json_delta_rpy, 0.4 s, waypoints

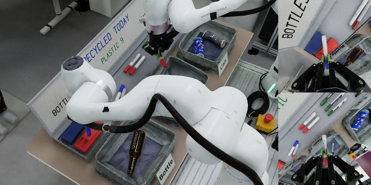R 508 -20 192, -5 -10 -99, -62 -78 11, 15. L 596 403 140, 0 1 -100, -71 -70 -1, 14. Camera 98 865 1199, 30 -52 -80, -86 -51 1

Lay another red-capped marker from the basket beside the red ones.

{"right": {"position": {"x": 54.3, "y": -7.2, "z": -58.3}, "rotation": {"roll": -1.0, "pitch": -6.0, "yaw": -30.9}, "grip": 0.00}, "left": {"rotation": {"roll": -0.1, "pitch": 0.0, "yaw": 0.0}, "grip": 0.00}}
